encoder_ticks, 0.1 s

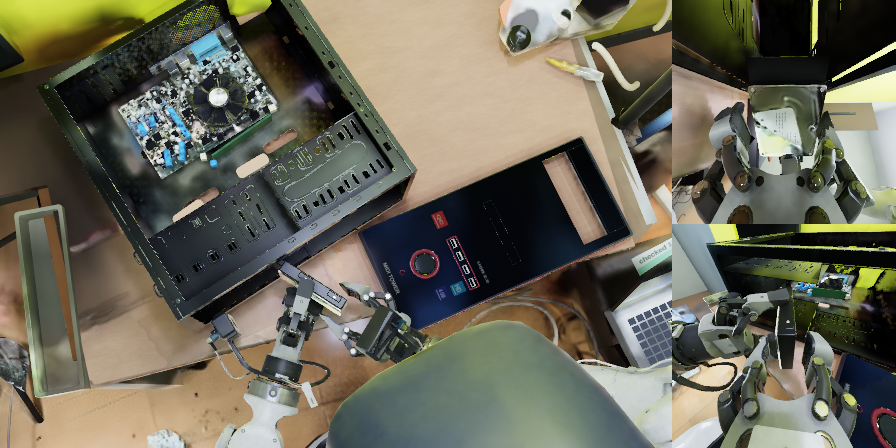R joints -87 -60 28 -85 -64 23 -30, 314 -11 99, 84 53 -10, 53 -85 -1, 48. L joints 80 -71 -35 -64 -15 -43 4, 353 15 93, 74 -67 1, -1 0 100, 91. Camera 192 44 1330, 18 -9 -98, -43 -90 0
1064,1366,2365,1075,1321,2311,1707,48,2958,1241,1651,1323,1874,1561,2096,91

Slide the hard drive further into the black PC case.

1076,1355,2365,1086,1321,2308,1714,47,2958,1242,1650,1322,1872,1562,2095,49
